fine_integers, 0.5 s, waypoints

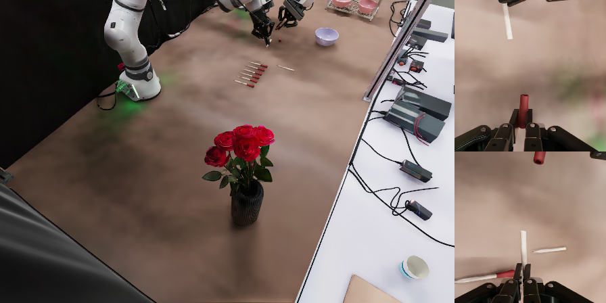R 401 15 112, 50 0 -87, 85 18 49, 5. L 399 168 123, -52 -11 -85, -85 5 52, 12. Camera 847 -1140 869, -29 48 -83, 86 51 0
40120,1531,11246,17296,20757,4678,499,39878,16798,12257,18510,-18850,-4133,1224

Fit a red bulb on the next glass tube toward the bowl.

39223,1982,12061,18848,19115,5651,6,40319,11366,11493,19010,-18027,-4497,0
